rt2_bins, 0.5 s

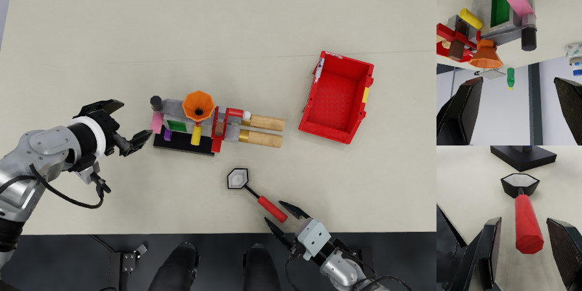R 215 -117 40, 61 76 -23, 78 -62 1, 40. L 325 146 238, 56 -43 -71, 62 79 1, 64. Camera 137 -6 823, 26 2 -97, 8 -100 0

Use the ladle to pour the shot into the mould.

0 129 119 155 124 126 127 57 128 128 128 128 128 128 58
